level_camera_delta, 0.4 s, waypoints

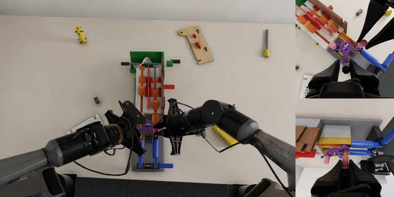R 28 699 179, -61 79 0, 0 1 -100, 15. L -43 704 181, 36 88 32, 66 0 -75, 21. Camera 840, -1 93 38, 100 1 0

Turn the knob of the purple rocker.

R499502501499501502485 L500500500500500500499
